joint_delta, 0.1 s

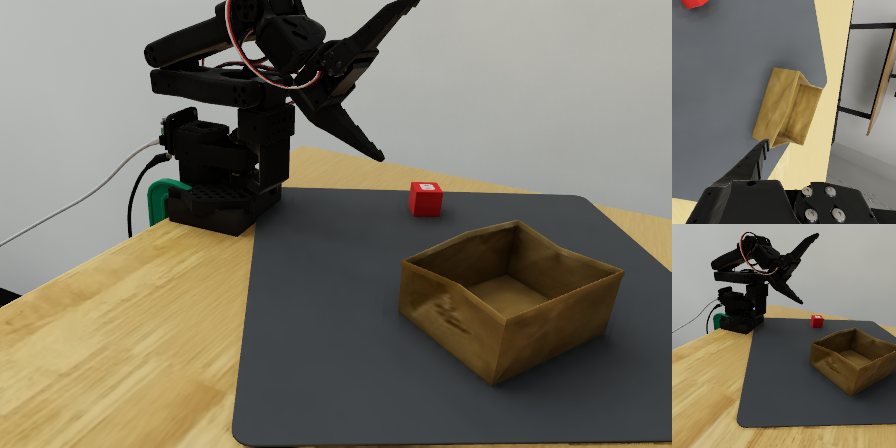R joints 13 -95 72 62 6, 158 -36 120, 76 -17 -63, 63 -8 78, 115. Camera 279 -501 263, -30 85 -43, 93 35 6

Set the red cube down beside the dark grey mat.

R478556472495496480
